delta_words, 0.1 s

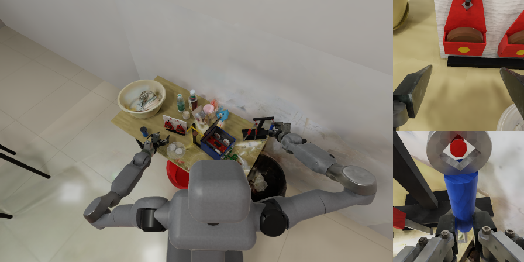R 481 1145 676, -5 74 67, 100 0 8, 18. L -240 1214 693, 31 42 86, 94 0 -34, 76. Camera 1292, -1 86 51, 100 1 0

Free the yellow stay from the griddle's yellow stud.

R right 1 up 8 near 14 tipnear 4 close 14 L right 0
